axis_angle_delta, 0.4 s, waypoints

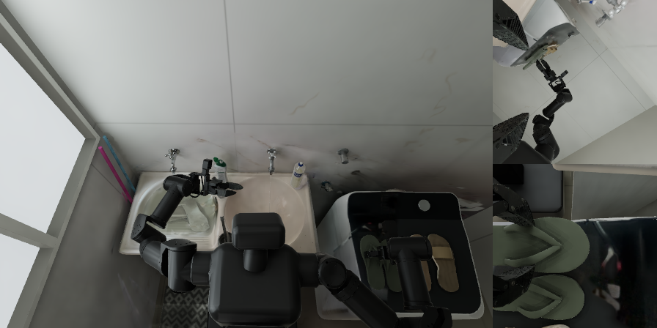R 136 -563 114, 14 2 -99, 0 -100 -2, 59. L 371 48 299, -24 -96 16, -62 28 74, 95. Camera -146 13 1398, 52 2 -86, 2 -100 -1

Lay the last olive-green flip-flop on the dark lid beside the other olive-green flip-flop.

right position: -0.2 -0.5 -0.1; rotation: -0.79 0.57 -0.23 0.9; gripper: 1.8
left position: 0.0 0.0 0.0; rotation: -0.62 0.30 -0.72 0.7
